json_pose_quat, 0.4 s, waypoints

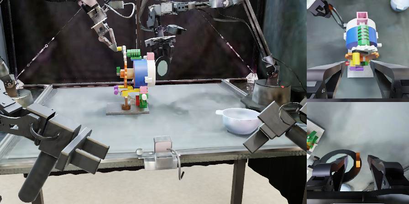R 199 -89 160, -24 -20 -95, 63 -78 0, 37. L 79 113 232, -2 -56 -83, -100 2 1, 44. Camera -1022 106 369, 95 -11 -30, -12 -99 0
{"right": {"position": [0.199, -0.089, 0.160], "rotation": [0.053, 0.932, 0.328, -0.148], "gripper": 0.037}, "left": {"position": [0.079, 0.113, 0.232], "rotation": [0.211, 0.669, -0.684, 0.201], "gripper": 0.044}}

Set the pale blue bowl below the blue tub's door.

{"right": {"position": [0.190, -0.095, 0.226], "rotation": [0.003, 0.946, 0.325, -0.014], "gripper": 0.038}, "left": {"position": [0.101, 0.135, 0.254], "rotation": [0.207, 0.739, -0.626, 0.140]}}
